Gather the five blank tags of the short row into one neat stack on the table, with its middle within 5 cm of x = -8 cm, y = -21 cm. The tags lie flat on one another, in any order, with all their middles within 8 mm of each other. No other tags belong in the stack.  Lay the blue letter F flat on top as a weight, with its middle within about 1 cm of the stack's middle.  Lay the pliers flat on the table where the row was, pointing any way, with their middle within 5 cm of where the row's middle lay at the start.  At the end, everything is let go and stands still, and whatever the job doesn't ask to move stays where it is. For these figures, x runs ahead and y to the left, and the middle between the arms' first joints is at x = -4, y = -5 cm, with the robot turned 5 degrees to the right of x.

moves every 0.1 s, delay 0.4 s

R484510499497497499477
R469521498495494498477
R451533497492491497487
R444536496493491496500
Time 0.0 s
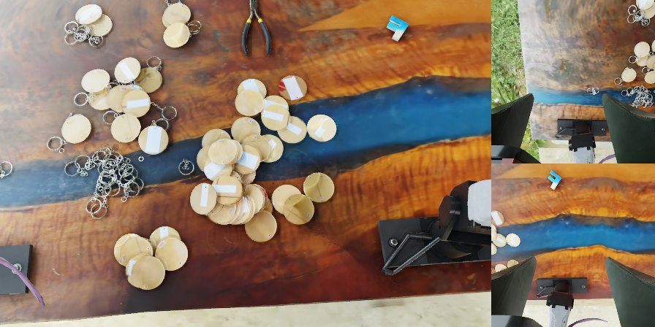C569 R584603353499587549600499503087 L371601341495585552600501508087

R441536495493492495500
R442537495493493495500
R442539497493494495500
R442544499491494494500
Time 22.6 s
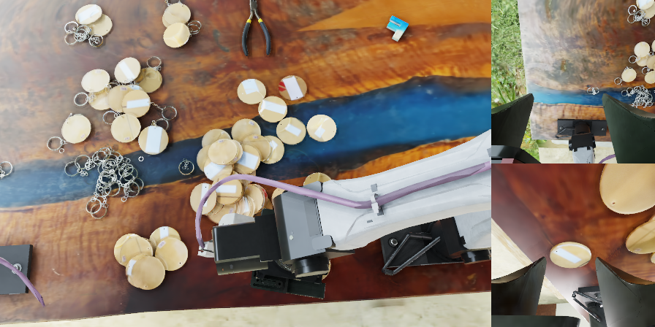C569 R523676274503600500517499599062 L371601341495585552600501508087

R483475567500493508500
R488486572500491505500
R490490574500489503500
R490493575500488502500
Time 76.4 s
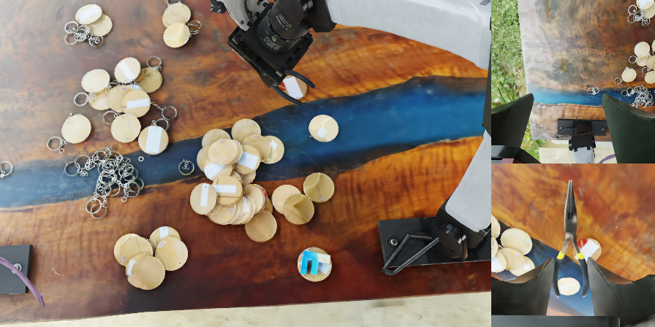C569 R508662349472594521554498584041 L371601341495585552600501508087

R499526489496495500490
R499520490495496499490
R499517490495496499490
R498516491495496499490
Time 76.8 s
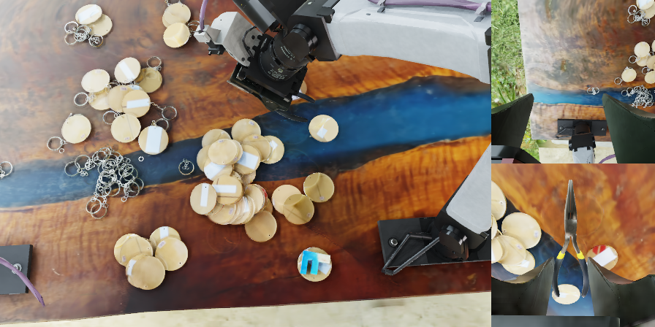C569 R508670343467593516537497593041 L371601341495585552600501508087

R499516490495496499490
R499516490495496499490
R499515491495497499490
R499510494497498499490
R499504497
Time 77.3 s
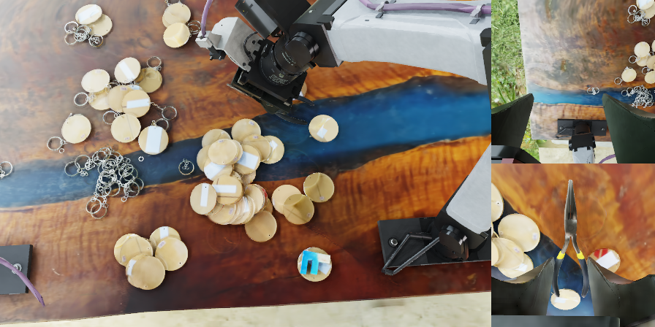C569 R508672343466593516536497593041 L371601341495585552600501508087

hold
hold
hold
hold
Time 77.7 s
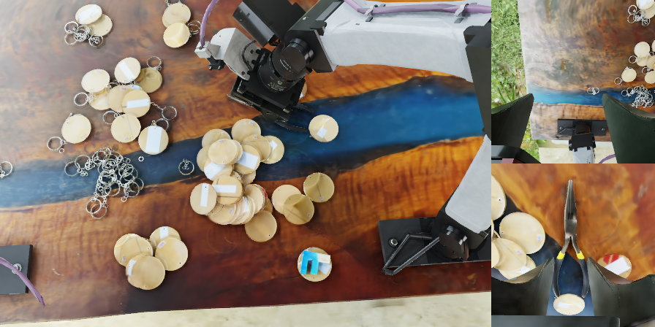C569 R508676341467594511533500594041 L371601341495585552600501508087

R501500501500500500515
R500500501500500500515
R500500500500500500512
hold
hold
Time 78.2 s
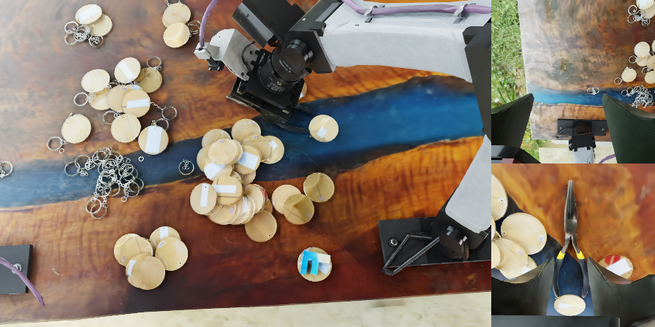C569 R508676341467594511533500594043 L371601341495585552600501508087

hold
R501484501
R501468501
R498449503
R491432509504501505500
R488430512506501507500
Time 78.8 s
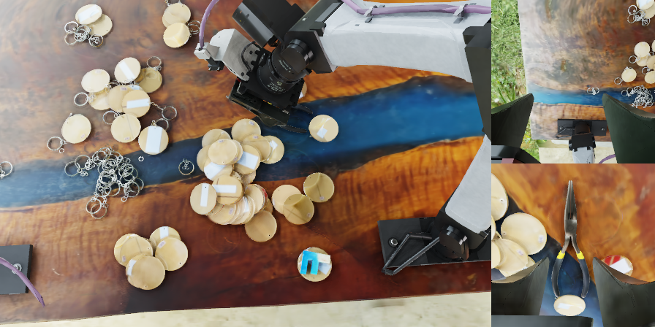C569 R508676340467594511533501594055 L371601341495585552600501508087

R489437511506501507500
R493458508505501505500
R495474506504501504500
R497482504503501503500
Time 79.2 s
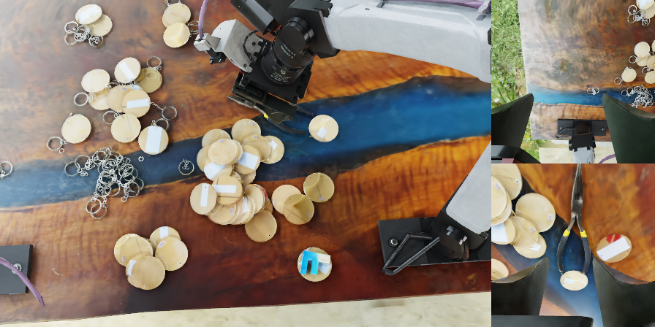C569 R510665339471596507533503594055 L371601341495585552600501508087

R497483503503501503500
R497483504503501503500
R497485504503501503500
R498489503502500502500
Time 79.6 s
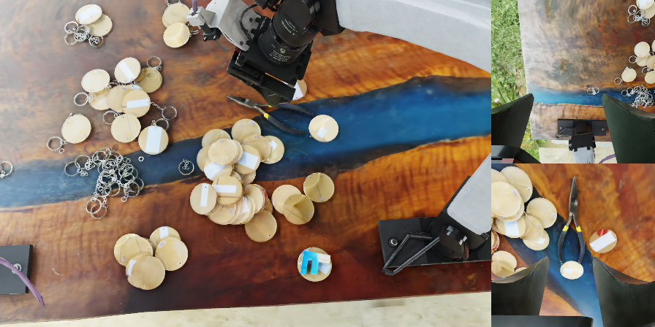C569 R508656340469595509533502595055 L371601341495585552600501508087

R500495501
hold
hold
hold
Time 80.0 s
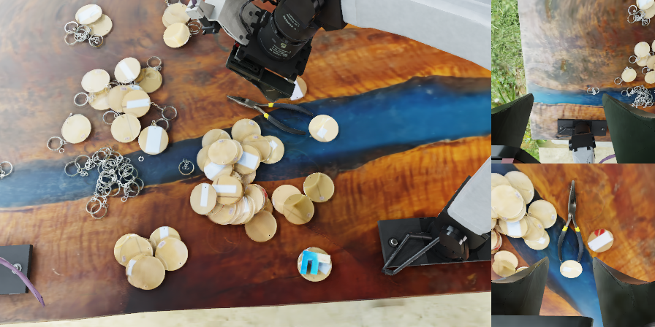C569 R507653341467594511533501595055 L371601341495585552600501508087

hold
hold
hold
hold
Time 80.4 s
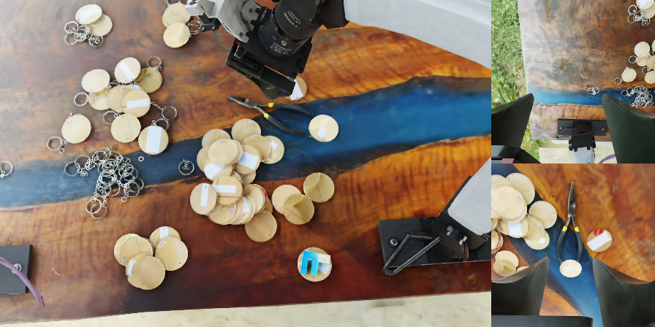C569 R507652341466594511533501595055 L371601341495585552600501508087

hold
hold
hold
hold
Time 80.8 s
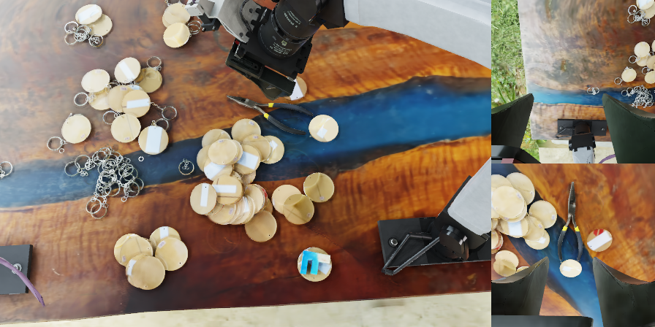C569 R507652341467594511533501595055 L371601341495585552600501508087

hold
hold
hold
hold
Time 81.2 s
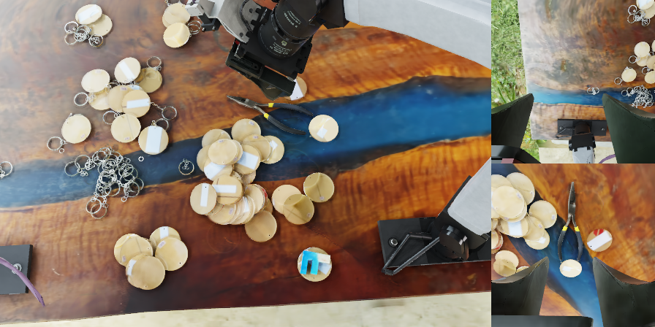C569 R507652341467594511533501595055 L371601341495585552600501508087

done
